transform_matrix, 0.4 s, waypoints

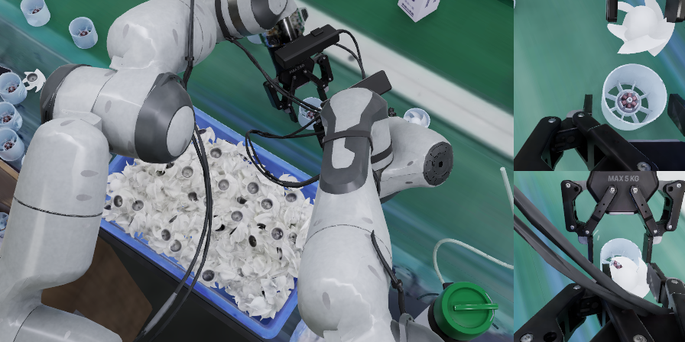R 647 238 90, 27 69 -67, 93 -37 -1, 39. L 666 288 25, -24 -60 -76, -93 37 0, 72. Camera 61 -18 1220, 33 24 -91, 59 -81 0
right matrix: 0.258 0.928 0.270 0.647 0.624 -0.373 0.687 0.238 0.738 -0.009 -0.675 0.090; gripper: 0.039
left matrix: -0.280 -0.929 -0.243 0.666 -0.710 0.371 -0.599 0.288 0.646 0.005 -0.763 0.025; gripper: 0.072

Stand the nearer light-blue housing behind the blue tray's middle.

right matrix: 0.261 0.926 0.271 0.648 0.620 -0.376 0.688 0.239 0.740 -0.011 -0.673 0.092; gripper: 0.000
left matrix: -0.282 -0.929 -0.242 0.667 -0.710 0.371 -0.598 0.288 0.645 0.003 -0.764 0.022; gripper: 0.019
